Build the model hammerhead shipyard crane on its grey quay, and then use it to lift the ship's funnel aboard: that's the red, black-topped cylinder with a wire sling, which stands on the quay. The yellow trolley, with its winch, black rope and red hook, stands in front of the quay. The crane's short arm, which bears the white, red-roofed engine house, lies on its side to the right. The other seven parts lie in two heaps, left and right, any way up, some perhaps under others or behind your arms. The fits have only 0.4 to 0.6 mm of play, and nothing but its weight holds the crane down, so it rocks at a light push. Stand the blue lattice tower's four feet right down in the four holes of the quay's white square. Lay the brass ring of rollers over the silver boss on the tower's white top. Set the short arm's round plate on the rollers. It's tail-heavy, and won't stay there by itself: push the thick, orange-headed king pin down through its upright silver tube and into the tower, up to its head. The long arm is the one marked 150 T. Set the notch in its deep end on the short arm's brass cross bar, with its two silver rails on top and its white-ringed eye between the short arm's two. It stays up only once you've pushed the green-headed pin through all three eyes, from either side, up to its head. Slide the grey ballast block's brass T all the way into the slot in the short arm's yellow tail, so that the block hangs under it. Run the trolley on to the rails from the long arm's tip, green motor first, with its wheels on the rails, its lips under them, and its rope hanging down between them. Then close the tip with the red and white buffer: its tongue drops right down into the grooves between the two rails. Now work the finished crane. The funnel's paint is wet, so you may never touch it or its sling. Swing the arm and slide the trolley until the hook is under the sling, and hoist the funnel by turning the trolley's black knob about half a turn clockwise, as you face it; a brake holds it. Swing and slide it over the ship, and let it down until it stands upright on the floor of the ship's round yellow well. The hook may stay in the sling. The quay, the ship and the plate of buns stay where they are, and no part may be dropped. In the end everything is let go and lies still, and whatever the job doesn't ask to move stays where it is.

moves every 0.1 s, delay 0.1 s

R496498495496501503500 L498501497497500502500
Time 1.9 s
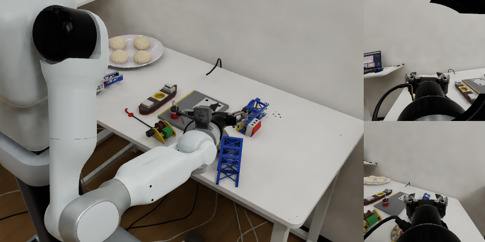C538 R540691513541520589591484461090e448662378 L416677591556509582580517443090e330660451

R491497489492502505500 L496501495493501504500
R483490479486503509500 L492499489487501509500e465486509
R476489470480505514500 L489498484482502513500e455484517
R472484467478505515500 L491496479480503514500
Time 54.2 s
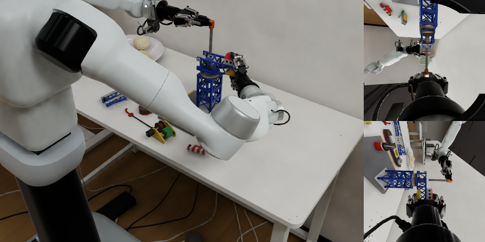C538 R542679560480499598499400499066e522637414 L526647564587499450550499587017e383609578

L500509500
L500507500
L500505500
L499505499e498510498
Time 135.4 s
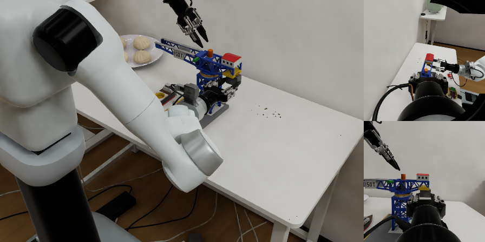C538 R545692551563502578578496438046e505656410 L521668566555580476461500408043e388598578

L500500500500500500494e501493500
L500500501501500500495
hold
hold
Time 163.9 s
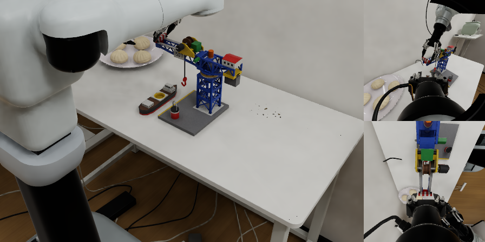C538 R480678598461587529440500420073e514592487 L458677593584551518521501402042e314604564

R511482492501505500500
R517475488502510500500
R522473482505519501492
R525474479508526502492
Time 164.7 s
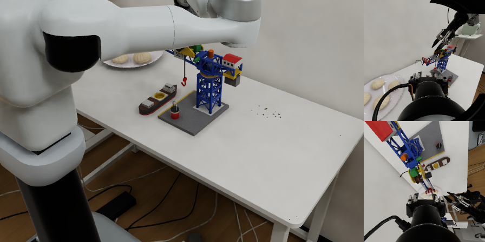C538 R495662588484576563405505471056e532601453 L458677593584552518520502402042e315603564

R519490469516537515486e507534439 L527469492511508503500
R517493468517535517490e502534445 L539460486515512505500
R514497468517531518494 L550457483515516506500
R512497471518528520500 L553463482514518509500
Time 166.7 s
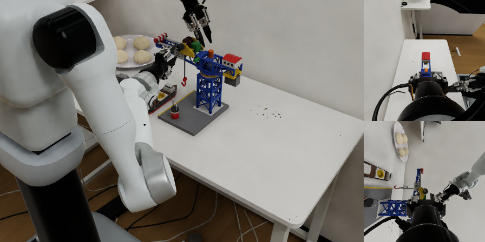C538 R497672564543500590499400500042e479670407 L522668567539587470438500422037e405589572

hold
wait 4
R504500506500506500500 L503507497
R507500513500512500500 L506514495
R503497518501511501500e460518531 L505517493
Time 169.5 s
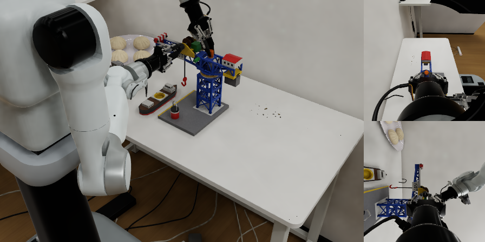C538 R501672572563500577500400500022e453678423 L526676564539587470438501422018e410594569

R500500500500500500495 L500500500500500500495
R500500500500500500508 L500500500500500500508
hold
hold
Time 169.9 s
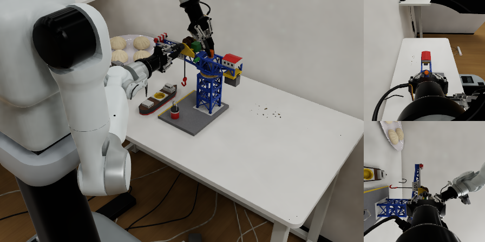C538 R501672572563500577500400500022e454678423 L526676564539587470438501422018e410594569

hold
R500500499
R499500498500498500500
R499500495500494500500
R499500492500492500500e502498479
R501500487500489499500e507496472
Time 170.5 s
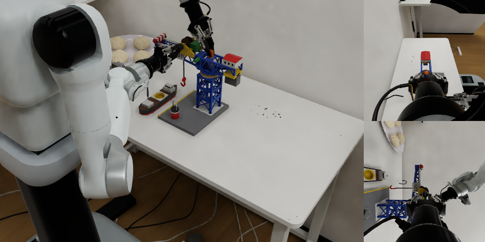C538 R500672570555500584500400500022e457677417 L526676564539587470438501422018e410594569

R501500484500488500500
R503500480499485499500
R504500479499482499500
R507500476500480498500
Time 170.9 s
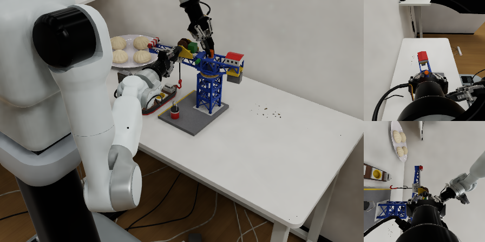C538 R498672564533500595501400500022e467672404 L526676564539587470438501422018e410594569

R509500475500478498500
R512501475499478498500
R515500476499479497500
R517501478500479497500
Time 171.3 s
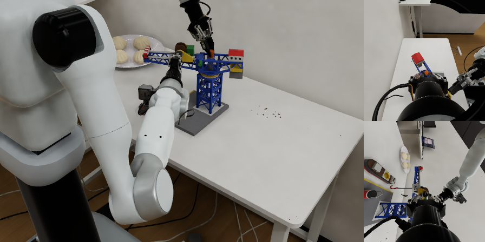C538 R499672555499499600501400499022e484662393 L526676564539587470438501422018e410594569

R519501480500479498500
R521500482499480498500
R522500485499482498500
R521500489499485498500
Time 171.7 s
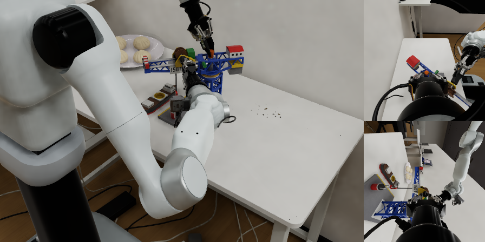C538 R504672548470499595501400499022e499653393 L526676564539587470438501422018e410594569

R518500492500487498500e535477513
R515500495500491499500e533476512
R513500495499492498500
R509500497500495499500
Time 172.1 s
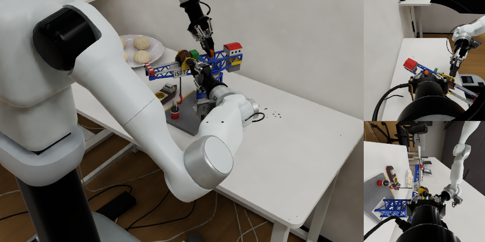C538 R508672545457499590501400500022e508647396 L526676564539587470438501422018e410594569

R506500500500498499500
Re512488503
Re512488502
hold
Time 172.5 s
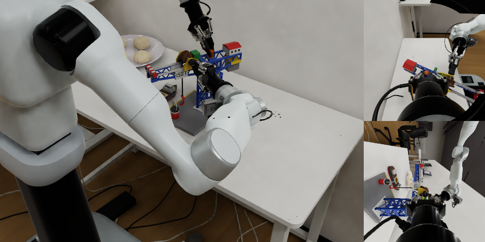C538 R509672545455500589500400500022e511644398 L526676564539587470438501422018e410594569

hold
hold
hold
hold
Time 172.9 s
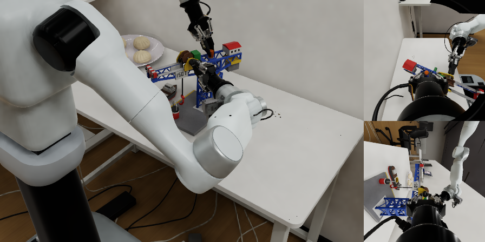C538 R509672545455500589500400500022e512644398 L526676564539587470438501422018e410594569

hold
hold
hold
hold
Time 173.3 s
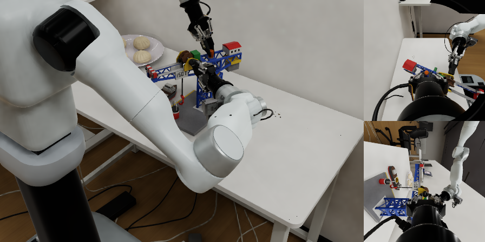C538 R509672545455500589500400500022e513642398 L526676564539587470438501422018e410594569

R500500499
R499500499
R497500498e510487499
R495500497e512484498
R491500495
R490500494
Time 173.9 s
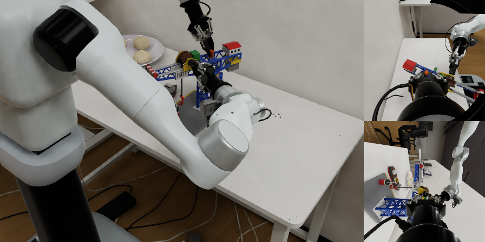C538 R507672544456500590499400500022e515639396 L526676564539587470438501422018e410594569

R487500493
R488500494e506488495
R490500495e508486497
R491500495
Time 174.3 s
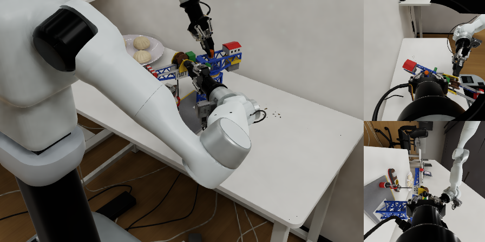C538 R504672542456499590500400499022e516636395 L526676564539587470438501422018e410594569

R494500497
R495500498499499502500
R497500499496500509500
R498500499493500514500e507490502
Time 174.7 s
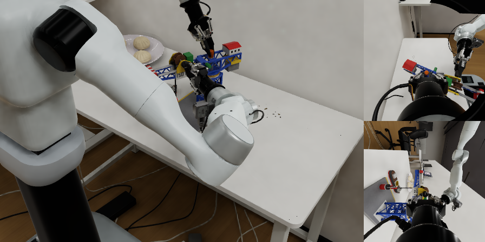C538 R503672542456499590508400503022e518633395 L526676564539587470438501422018e410594569

R498500499488499522500e509487503
R498500499484498527500
R498500499482499532500
R498500499480500536500
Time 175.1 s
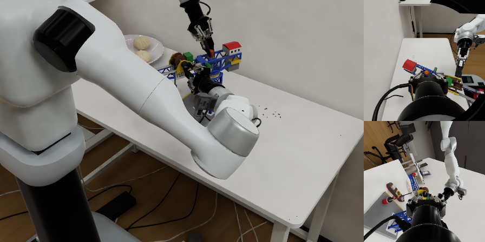C538 R503672542456501590544413523022e520630395 L526676564539587470438501422018e410594569

R498500499480499537500
R498500499480499537500
R499500500479499538500
R499500500479500537500e500501500
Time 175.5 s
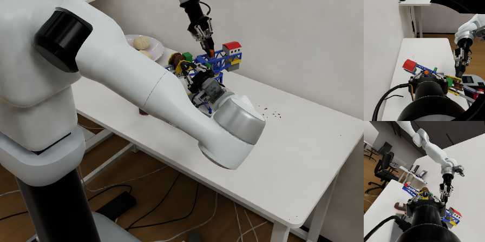C538 R502672541454503589581461543022e522626397 L526676564539587470438501422018e410594569

R499500499480500537500e497506499
R498501499480500538500
R498500499480500538500
R499500500480500537500
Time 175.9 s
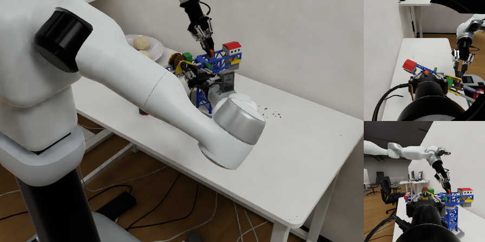C538 R501672541452504588584531545022e522627397 L526676564539587470438501422018e410594569

R499500500480500537500
R499500500480500537500
R499500500480500538500e496509501
R499500500481500538500e495510501
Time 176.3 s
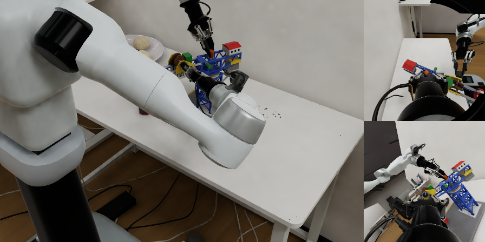C538 R501671541450503586551582527022e522628398 L526676564538587470438501422018e410594569

R499500501481500537500
R499500501481500536500
R500499501484500529500
R500499501487500524500
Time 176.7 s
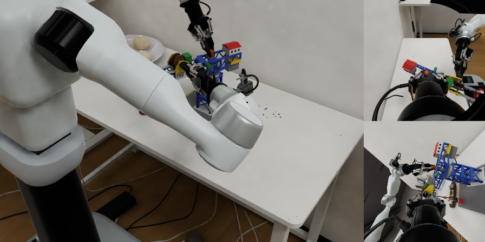C538 R501671541449501586505600502022e521629398 L526676564538587470438501422018e410594569

R500499501492500516500
R499500501496501509500
R499500501498500504500e506492503
Re506492504
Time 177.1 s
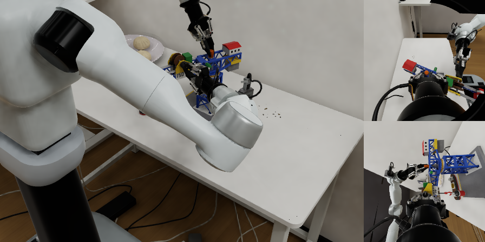C538 R501671541449499586492600496022e522629399 L526676564539587470438501422018e410594569

hold
R502499501
R502499501
hold
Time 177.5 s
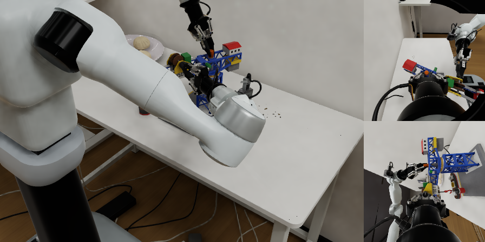C538 R501671541449500586493600496022e523628399 L526676564539587470438501422018e410594569

hold
hold
hold
hold
hold
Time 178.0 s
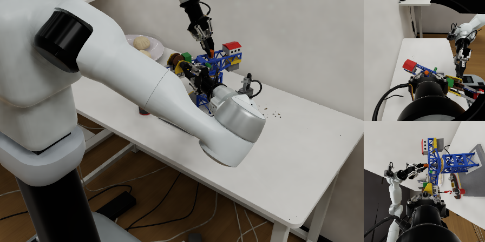C538 R501671541449500586493600496022e523628400 L526676564539587470438501422018e410594569

hold
hold
hold
R499500501500501500500
R498500501
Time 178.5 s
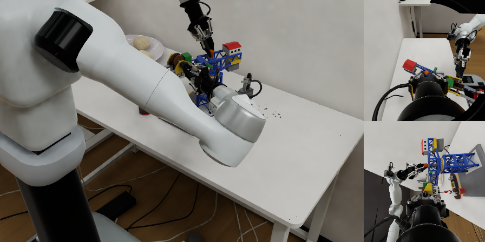C538 R501671541450500586493600496022e523627399 L526676564539587470438501422018e410594569

R493500501500503500500
R492500502500505500500e502492497
R487500502500506501500e502492496
R485500504500507501500
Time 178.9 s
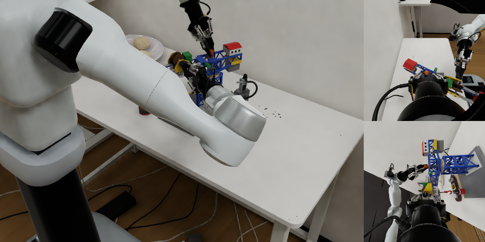C538 R500671543456500590493600497022e523626398 L526676564539587470438501422018e410594569

R481500506500508501500
R478500507499509501500
R476500509499511501500
R476500511500512502500
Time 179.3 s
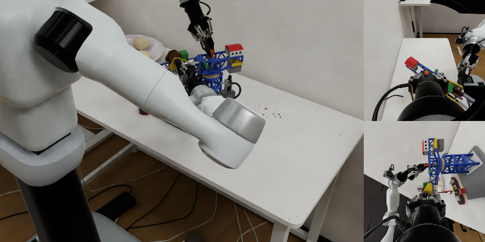C538 R496671547472501596494600497022e522628397 L526676564539587470438501422018e410594569

R474500513500512502500
R472500515500512502500
R473499517501513502500
R474499519501513502500
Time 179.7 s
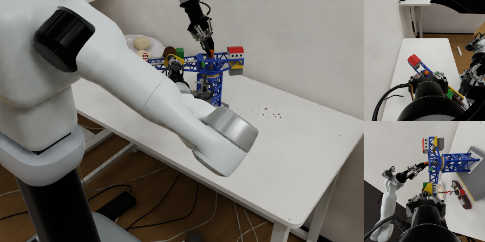C538 R490671553493501600494600499022e518635399 L526676564539587470438501422018e410594569

R474499520501511503500
R475499521501511503500
R480499521500511502500e476537521
R479499520500509502500e474535520
